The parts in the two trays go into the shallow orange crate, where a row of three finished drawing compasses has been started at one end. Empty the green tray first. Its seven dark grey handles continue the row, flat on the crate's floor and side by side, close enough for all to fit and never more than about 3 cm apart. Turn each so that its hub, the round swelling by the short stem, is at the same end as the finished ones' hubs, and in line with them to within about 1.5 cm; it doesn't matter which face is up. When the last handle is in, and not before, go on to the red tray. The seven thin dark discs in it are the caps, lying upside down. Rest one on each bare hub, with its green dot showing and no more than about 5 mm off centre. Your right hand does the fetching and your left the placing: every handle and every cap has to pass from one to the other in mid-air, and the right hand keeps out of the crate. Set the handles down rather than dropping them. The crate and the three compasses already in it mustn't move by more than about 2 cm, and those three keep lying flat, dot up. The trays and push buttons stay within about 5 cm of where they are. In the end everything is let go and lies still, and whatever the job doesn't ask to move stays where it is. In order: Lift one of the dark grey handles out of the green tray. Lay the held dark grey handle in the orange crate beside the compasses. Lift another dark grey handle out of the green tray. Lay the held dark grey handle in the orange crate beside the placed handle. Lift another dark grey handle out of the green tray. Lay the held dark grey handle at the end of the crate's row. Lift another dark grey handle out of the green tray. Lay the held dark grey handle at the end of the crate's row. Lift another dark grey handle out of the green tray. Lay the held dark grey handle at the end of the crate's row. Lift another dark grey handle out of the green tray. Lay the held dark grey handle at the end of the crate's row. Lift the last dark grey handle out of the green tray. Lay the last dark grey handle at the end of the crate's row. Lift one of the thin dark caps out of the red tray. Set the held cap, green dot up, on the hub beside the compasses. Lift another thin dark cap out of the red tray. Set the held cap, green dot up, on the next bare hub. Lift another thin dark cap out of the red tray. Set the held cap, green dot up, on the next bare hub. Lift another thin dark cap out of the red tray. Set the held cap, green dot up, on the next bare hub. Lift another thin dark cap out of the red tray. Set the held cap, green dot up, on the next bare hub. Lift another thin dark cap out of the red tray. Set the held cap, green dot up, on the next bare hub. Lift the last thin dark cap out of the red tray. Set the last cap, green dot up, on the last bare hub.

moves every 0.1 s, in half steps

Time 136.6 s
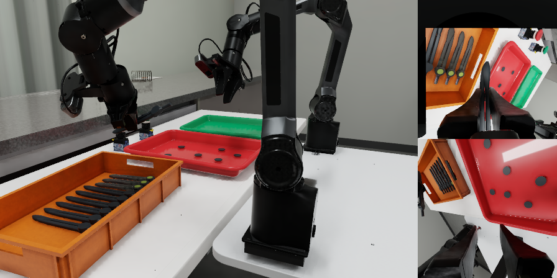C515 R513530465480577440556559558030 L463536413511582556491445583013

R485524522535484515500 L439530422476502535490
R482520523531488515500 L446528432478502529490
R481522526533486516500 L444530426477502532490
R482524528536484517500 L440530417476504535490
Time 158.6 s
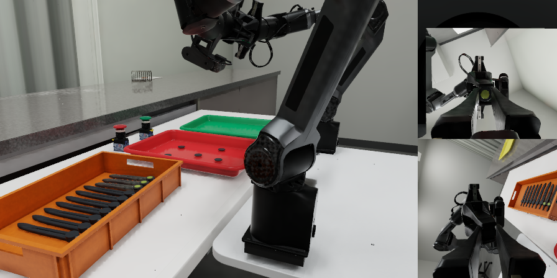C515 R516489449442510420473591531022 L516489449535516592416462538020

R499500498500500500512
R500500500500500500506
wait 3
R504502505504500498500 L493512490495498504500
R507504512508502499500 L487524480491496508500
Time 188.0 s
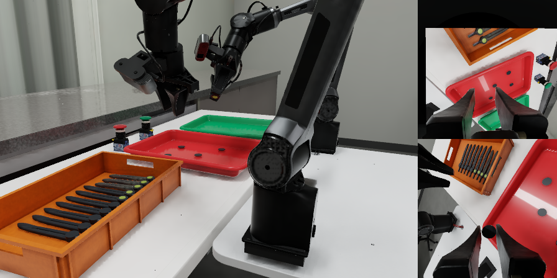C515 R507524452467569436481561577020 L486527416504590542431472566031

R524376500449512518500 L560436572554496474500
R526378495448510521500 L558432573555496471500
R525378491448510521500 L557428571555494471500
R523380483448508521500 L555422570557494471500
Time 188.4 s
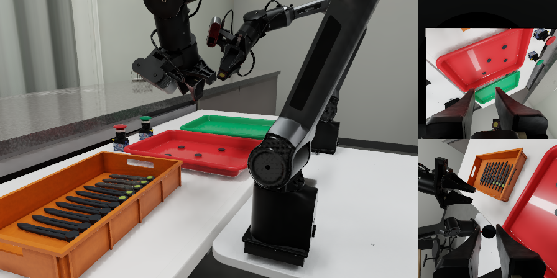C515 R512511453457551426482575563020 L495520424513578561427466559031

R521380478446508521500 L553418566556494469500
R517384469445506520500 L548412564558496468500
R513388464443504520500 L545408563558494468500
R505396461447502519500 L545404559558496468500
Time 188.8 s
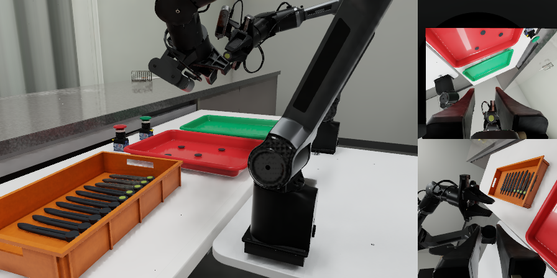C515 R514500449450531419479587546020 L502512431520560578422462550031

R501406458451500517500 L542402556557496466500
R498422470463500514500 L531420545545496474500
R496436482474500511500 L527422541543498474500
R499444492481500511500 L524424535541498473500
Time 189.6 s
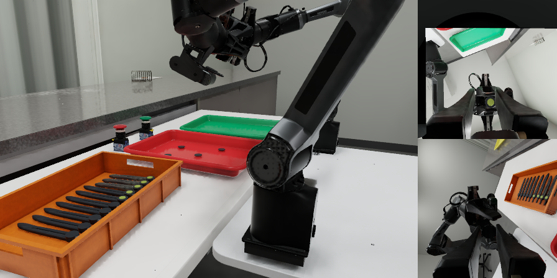C515 R513493445447515416476592532020 L510500438527534590417461539031

R504466494492496506500 L506438524530496478500
R505478496495498504500 L505440522528498479500
R504488498 L505440522528498479500
R502496499 L505440522528498479500
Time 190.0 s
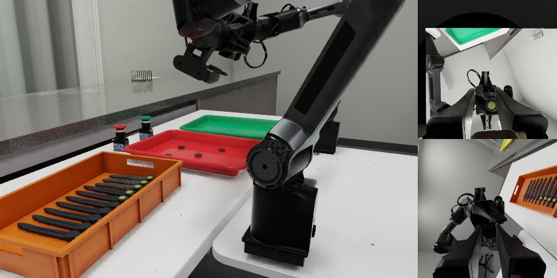C515 R514490445448512416473592529020 L512497439528528592416461537031

L504444520526498480500
L501450517522498481500
L497454514519496483500
L495456513517496484500
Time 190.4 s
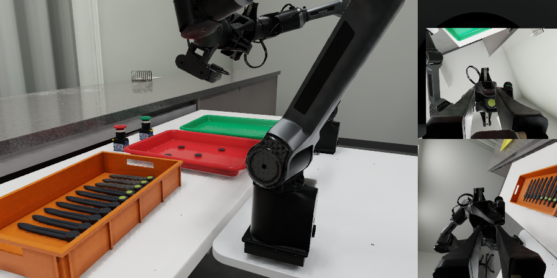C515 R514490445448512415473592529020 L513496440528525593415461536031

L495458513517496484500
L497456512519498483500
L496460511517498484500
L497466508514498487500
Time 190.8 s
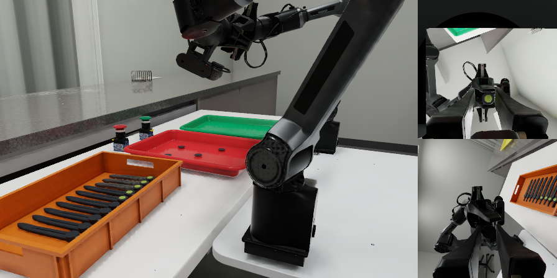C515 R514490445448512415474592529020 L512493441528520594414463534031

L496474506509498492500
L498482505507500495500
L499490503
L501494502
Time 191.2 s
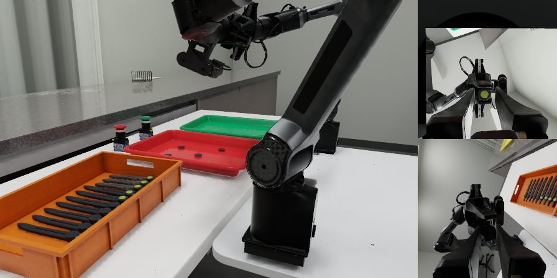C515 R514490445448512415474592529020 L512491442528516595412465532031

L500496500
hold
hold
hold
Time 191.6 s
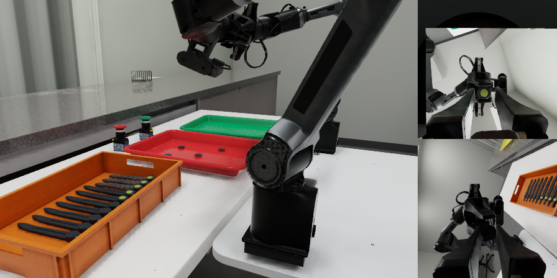C515 R514490445448512415474592529020 L512491442528516595412464532031

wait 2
L501500502
L502500505
L504500509
L503500512
L499500513
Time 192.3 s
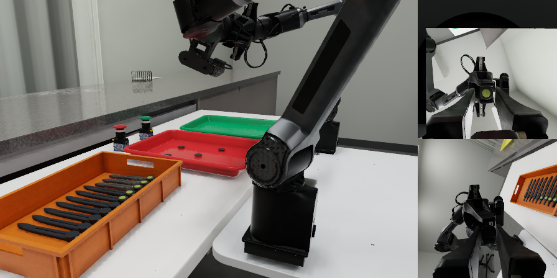C515 R514490445448512415474592529020 L514491443530516594413464534031

L499498512
L498498510
L498498510
L497498508
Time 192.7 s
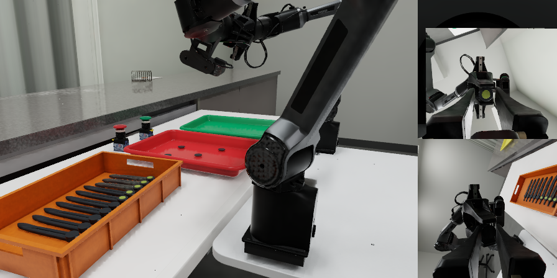C515 R514490445448512415474592529020 L514491444530516594413464533031

L498500505
L497500503
L497500503
L497500503
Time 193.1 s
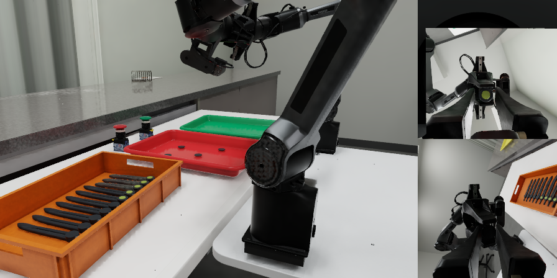C515 R514490445448512415474592529020 L514490445529516594413464533031

L496500502
hold
hold
L498500501499500498483
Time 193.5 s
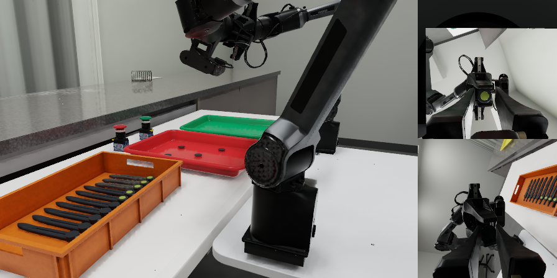C515 R514490445448512415474592529020 L514491445529516594413464533027

L500498500499500498483
L500498500499500498491
L500500500500500500495
L500500500500500500495
L500500500500500500495
L500500500500500500505
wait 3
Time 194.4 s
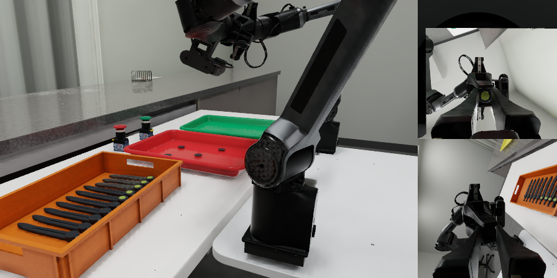C515 R514489445448512416474592529020 L514491445529516594412465533020

R500500500500500500514
R500500500500498500512
R500500500500498500506
hold
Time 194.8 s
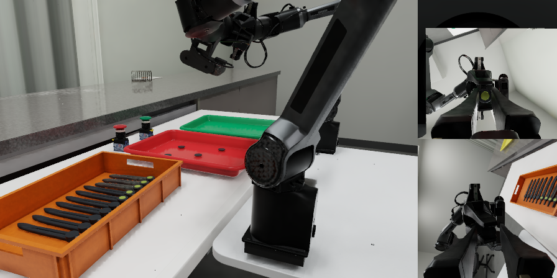C515 R514489445448512416474592529031 L514490445529516595412465532020

hold
hold
R501504508504500500500 L493512490495498504500
R505508515508502499500 L487526480490496507500
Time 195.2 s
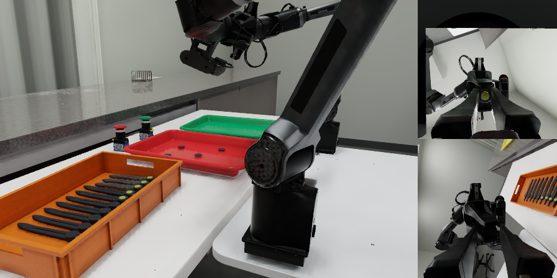C515 R514489445448512415473592530031 L513491445528517594412464532020

R508516523515504495500 L477546467481492513500
R511520526521504493500 L474564455473490514500
R510528528525504491500 L472576451465492515500
R508538529527504488500 L469582450462494517500
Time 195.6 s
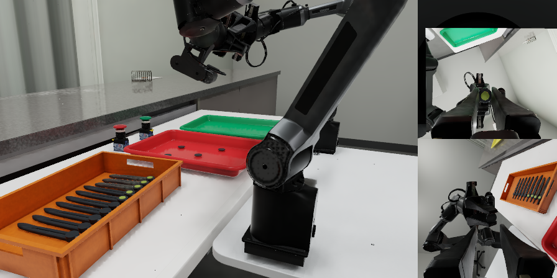C515 R515493449448524418476588541031 L508499439521532592414462533020

R506532524520504491500 L479564461468496512500
R502540523523502488500 L475562467466498513500
R498550525527502488500 L468564468461498515500
R492562527532502484500 L455570467455500517500
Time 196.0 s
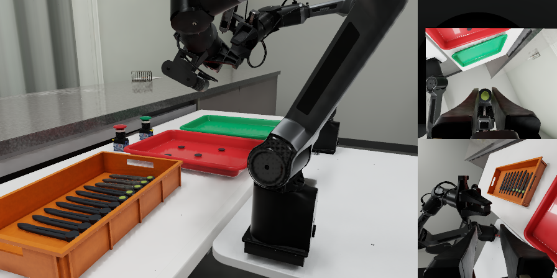C515 R517500452451538422480582553031 L505508433518550585417462540020

R487574530534504483500 L445574465453498518500
R482578530536504482500 L438574459452498519500
R481580530536506482500 L434572455451496522500
R477578532537506484500 L432570449451496522500
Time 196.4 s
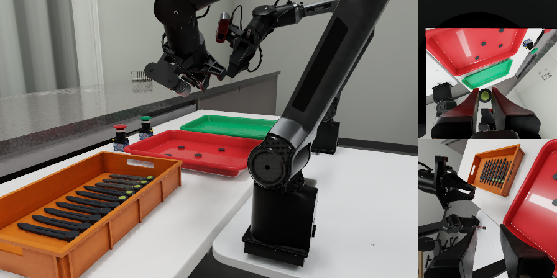C515 R517512455459557429486573567031 L497518428514570570421466550020

R474576535538508488500 L429568444451494524500
R475554528527508492500 L446550456465494520500
R476552530528508494500 L442546453465496520500
R475558533533508494500 L436548445461496521500
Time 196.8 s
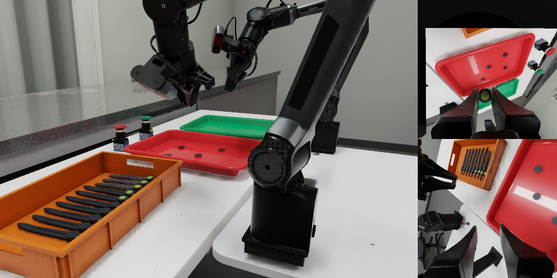C515 R516521458465570438490563577031 L491525422509583555423471557020

R475546528527508497500 L445538454469498520500
R475550533529508496500 L442540447466498522500
R474556535533508496500 L435542441460500524500
R477544532528508499500 L443534451468498521500
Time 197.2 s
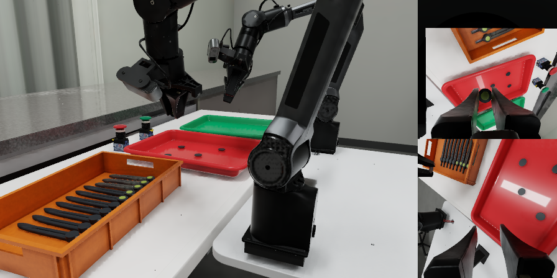C515 R516530461470580448493552585031 L484531415504592540424476561020

R477548536530506500500 L440538443464500522500
R476554539534506498500 L435540437459500527500
R475542533529506501500 L442532447467502523500
R475546537531504502500 L438534444464504527500
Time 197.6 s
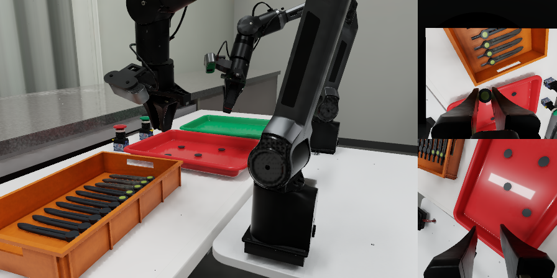C515 R516538464476588459496541591031 L479536408499597524425483564020

R475550542534502503500 L432538440460504528500
R475540537528502505500 L440530448466504528500
R477542538532502503500 L436534445465506529500
R479550542536502502500 L432540440459508531500
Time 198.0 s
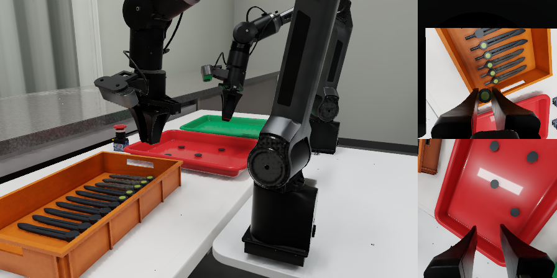C515 R515545468482594471497529596031 L473542402493599509425489566020

R479540537530502504500 L440534448465508529500
R477538538529500507500 L444538446464510527500
R479536537529498507500 L449540448466512526500
R482538538531498506500 L452542449466514526500
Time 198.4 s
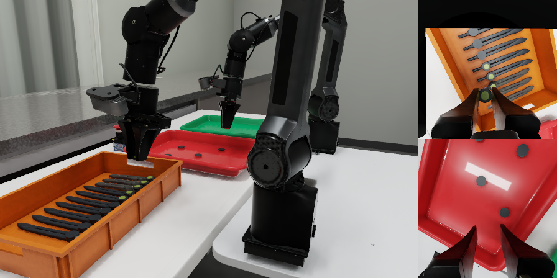C515 R515552471486597482498518598031 L468549397487599493426495567020

R484528533526498508500 L457530458473516523500
R484522529521498508500 L461522467477516521500
R483518527519496509500 L466520471478518519500
R483518527519496509500 L470520472478518519500
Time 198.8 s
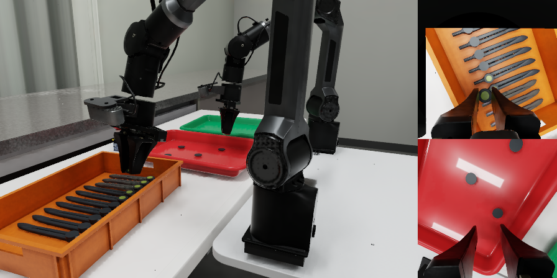C515 R515555473489599489498511599031 L466554394483597485426498568020

R483514525518496512500 L471516473479518518500
R484512524516496512500 L471512473481518517500
R484512522516496511500 L472510475483518516500
R485512522516494511500 L474510474482518514500
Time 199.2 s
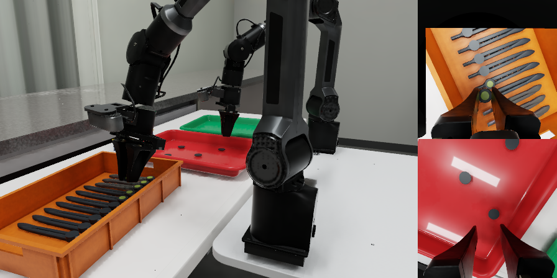C515 R516557475490599493498507600031 L465557392481596481427499568020

R485512522516494511500 L474510476482518514500
R483506521514494511500 L473504479484518514500
R484504518512494512500 L474498481487518515500
R484502518510494513500 L477494482489518514500
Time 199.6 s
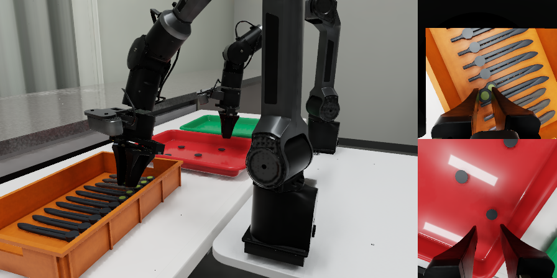C515 R516559475491599495498505600031 L464559392480596478427500568020

R483500516510494513500 L478492484490518513500
R483500516510494513500 L478492484490518511500
R483500516509496511500 L478492484490518511500
R487498515507496510500 L480492485490518511500
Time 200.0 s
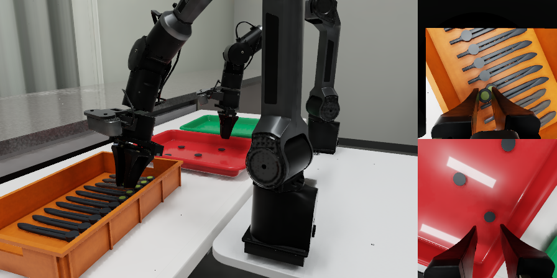C515 R515559476488599497497503600031 L463559391478595478429500570020

R491498510506496508500 L483492486491514510500
R494498507502498505500 L485490491494510507500
R495496502 L489492496496506506500
R497494499 L495494498
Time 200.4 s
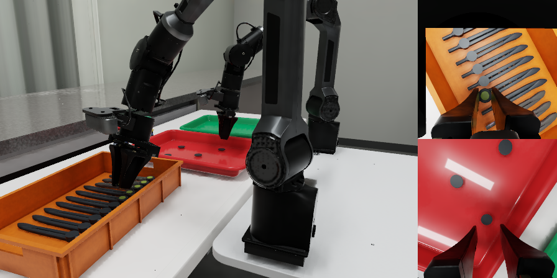C515 R514559477486599498495501600031 L462559390474593476432500574020

R498494501 L496496500
R498496501
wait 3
R497510499 L496506495
R497518499 L492514491
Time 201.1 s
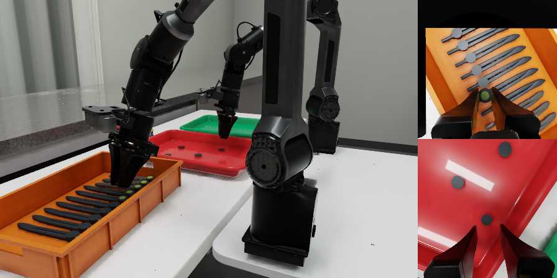C515 R513559477485599498495501600031 L461558390472593476433499575020

R498528496 L489520485
R501538497 L487526481
R501540497 L489528479
R501538497 L490526482
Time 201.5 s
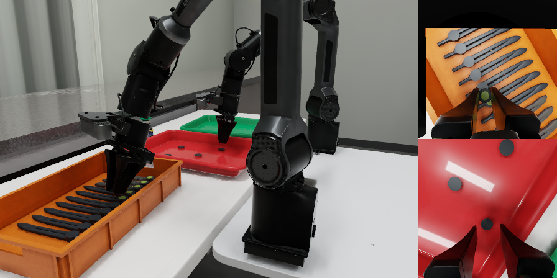C515 R513563477484599498496501600031 L459561388472593477434499575020

R503528497 L494520487
R503526497 L496520491
R503524497 L499522492
R503522497 L501520493
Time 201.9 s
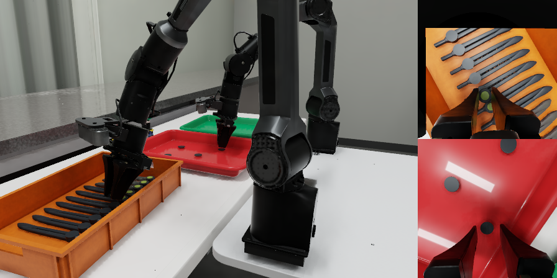C515 R513566477484599498496502600031 L459563388471593477434499576020

R505522498 L501518493
R505522498 L501518493
R505522498 L501518493
R504520498 L501516493
